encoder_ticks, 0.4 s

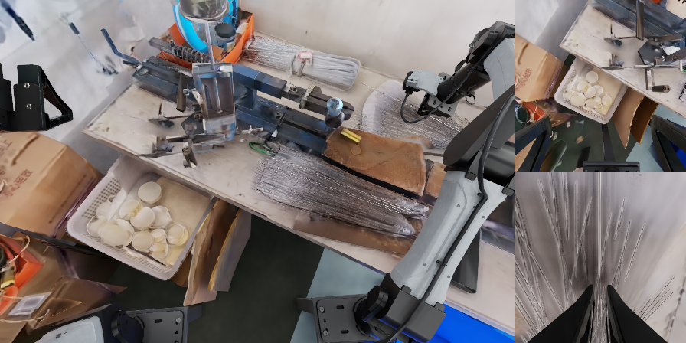R joints -31 149 140 -67 -6 -89, 483 -505 2, 26 -5 -96, 82 -52 25, 14. L joints 14 77 97 -83 6 10, 274 279 262, 47 1 -88, 4 -100 1, 98. Camera 57 5 508, 45 -6 -89, -6 -100 3
1692,3742,3640,1288,1983,1035,14,2205,2921,3155,1099,2118,2166,98

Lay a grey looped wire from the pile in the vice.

1699,3621,3512,1283,1991,1032,23,2205,2921,3155,1099,2118,2166,98
